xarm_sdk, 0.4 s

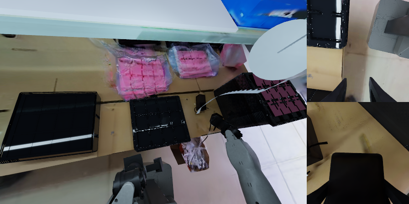R 533 -412 71, 55 -33 -77, -53 -85 -1, 60. L 301 155 195, 3 -14 -99, -98 -20 0, 32. Base. Camera 389 187 739, 36 -19 -91, -3 -98 19
right.set_servo_cartesian([532.6, -412.5, 71.3, -179.2, -39.6, -32.3])
right.set_gripper_position(564)
left.set_servo_cartesian([301.3, 155.3, 195.4, 179.9, -8.0, -78.3])
left.set_gripper_position(304)
base.move(0.0, 0.0, 0.0)

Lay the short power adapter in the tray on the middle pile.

right.set_servo_cartesian([523.5, -366.6, 86.4, -178.3, -39.6, -19.9])
right.set_gripper_position(184)
left.set_servo_cartesian([301.4, 155.6, 195.4, 180.0, -8.0, -78.3])
left.set_gripper_position(319)
